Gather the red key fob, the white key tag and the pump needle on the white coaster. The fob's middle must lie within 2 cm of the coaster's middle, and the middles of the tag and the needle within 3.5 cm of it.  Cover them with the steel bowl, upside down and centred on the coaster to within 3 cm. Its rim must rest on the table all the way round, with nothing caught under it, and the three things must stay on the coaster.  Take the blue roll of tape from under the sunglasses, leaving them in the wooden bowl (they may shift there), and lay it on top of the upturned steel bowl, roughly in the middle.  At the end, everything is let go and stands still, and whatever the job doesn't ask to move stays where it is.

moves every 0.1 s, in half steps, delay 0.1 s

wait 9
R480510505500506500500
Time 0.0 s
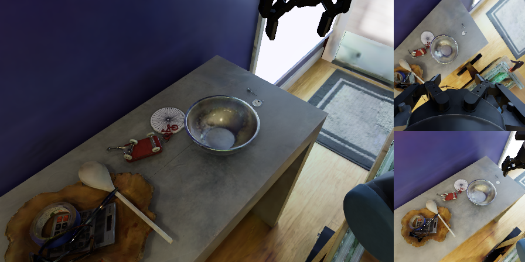C549 R541578370499600501599500512085

R460520510500512500500
R427556520500528500494
R407584525500538500494
R393610527498544500486
R395616527498540498491
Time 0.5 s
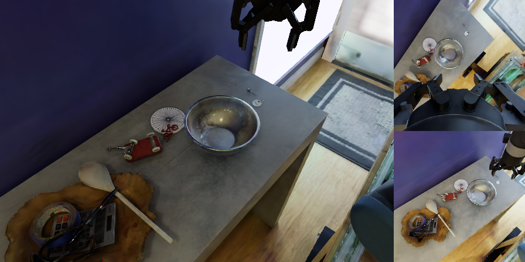C549 R527589374499600501600501494079

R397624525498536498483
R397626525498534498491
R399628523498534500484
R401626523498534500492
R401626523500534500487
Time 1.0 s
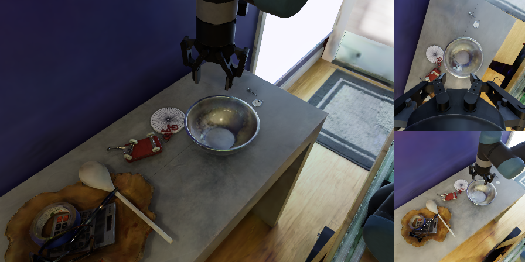C549 R503616381499600501594501465057

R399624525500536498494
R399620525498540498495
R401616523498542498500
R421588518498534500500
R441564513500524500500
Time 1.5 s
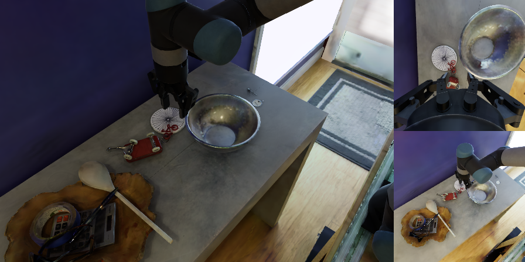C549 R482640387500600500581500441047

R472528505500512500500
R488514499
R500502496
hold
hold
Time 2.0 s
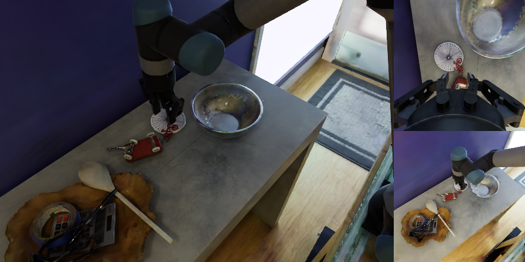C549 R475648389500600500574500432047

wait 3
R502520502500488500500
R504538504500476500500
R504556504500474500500
R504560502500484500500
R502554502500494500500
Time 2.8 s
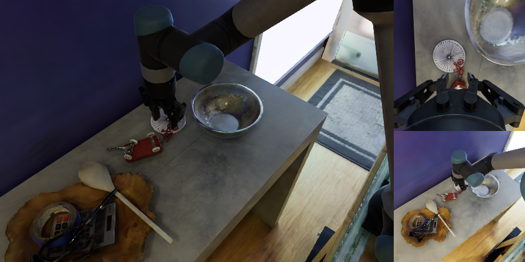C549 R475653389500600500581500441047

R504544502
R504530502
R504524500
R502512502
R504506502
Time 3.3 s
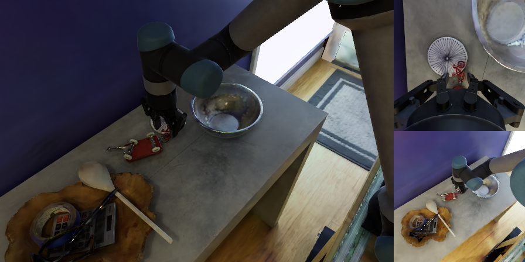C549 R475663389500600500582501443047

R504502502498500498460
R502502502500500498460
R502500502500502500460
R502500502500502500469
R502500500498500500469
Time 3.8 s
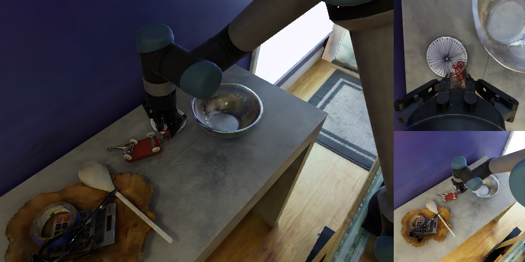C549 R475663389500600500582500443031

R500500500500500500469
hold
hold
hold
hold
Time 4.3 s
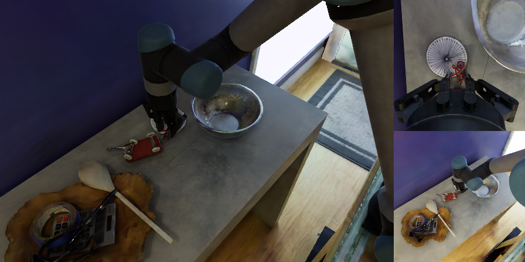C549 R475663389500600500582500443031

R502486504
R502470508
R506472534500522500490
R509482560500542500490
R509500562500546500490
R508510548500532500490
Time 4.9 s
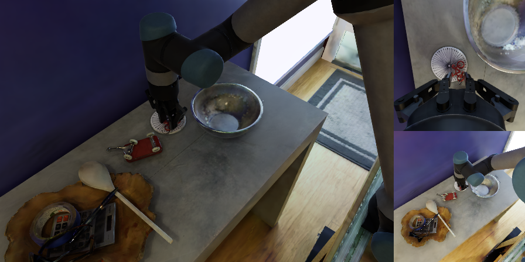C549 R476660395500600500572500431031

R503518524500516500490
R501518514500506502490
R498512504500500502514
R498504504500500500511
R498500502500500500511
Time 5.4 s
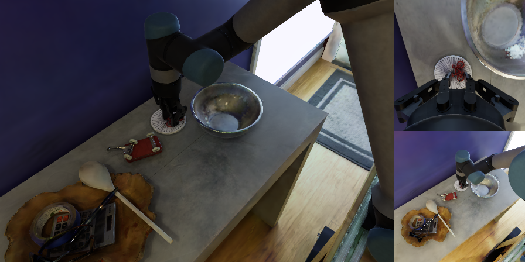C549 R477663399500600500565500424034

R498500502502500500505
hold
hold
hold
hold
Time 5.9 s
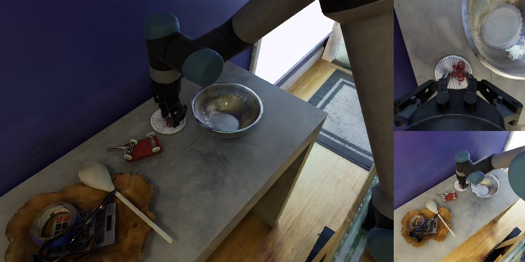C549 R477663400500600500565500424042

R500478500
R502456500
R524414509
R547386518
R586380532
R610396537
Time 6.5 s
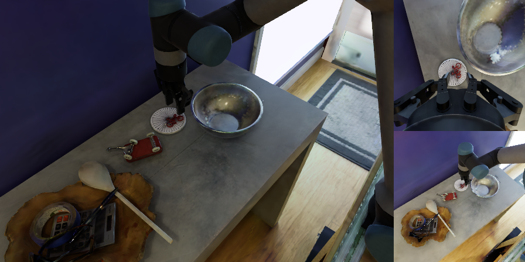C549 R483648401500600500565500424042

R634426545500500500507
R641442547500500500507
R647470549500500500511
R649484547500500502505
R649514547500500502506
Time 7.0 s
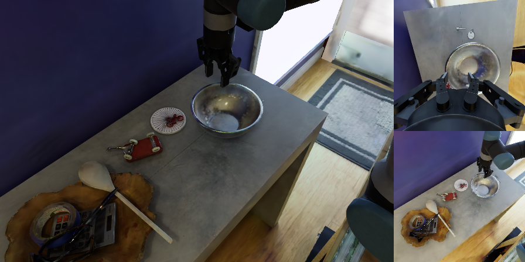C549 R513635411501600500565499424052

R647532547
R622570540
R600592531
R557590517
R530572508
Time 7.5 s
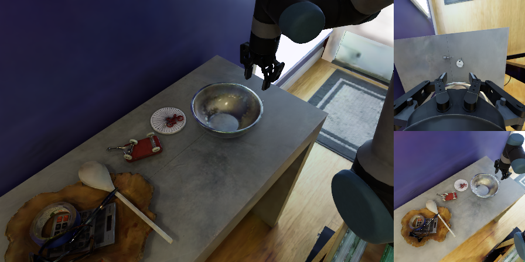C549 R541648420500600500565500424056

R508536502
R504516500
hold
hold
R502520502
R502540502
